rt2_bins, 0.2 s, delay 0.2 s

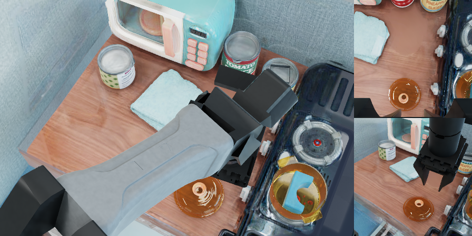R 257 -72 104, 32 9 -94, 14 -99 -4, 37. Camera -15 -140 858, 39 20 -90, 46 -89 0

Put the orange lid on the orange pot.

0 126 132 125 127 131 127 96
